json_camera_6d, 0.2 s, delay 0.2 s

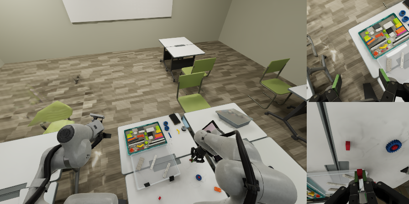R 308 464 1015, -43 77 47, 45 63 -63, 12. L -330 216 826, 3 27 96, 100 7 -5, 88. Camera 1137, 1 -70 -71
{"right": {"position": [0.308, 0.464, 1.015], "rotation": [0.782, 0.052, 0.621, 0.454, 0.634, -0.626], "gripper": 0.012}, "left": {"position": [-0.330, 0.216, 0.826], "rotation": [0.084, -0.960, 0.265, 0.996, 0.073, -0.052], "gripper": 0.088}}

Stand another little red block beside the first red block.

{"right": {"position": [0.329, 0.464, 1.050], "rotation": [0.820, 0.112, 0.561, 0.358, 0.663, -0.657], "gripper": 0.000}, "left": {"position": [-0.330, 0.216, 0.826], "rotation": [0.084, -0.960, 0.266, 0.996, 0.073, -0.052], "gripper": 0.088}}
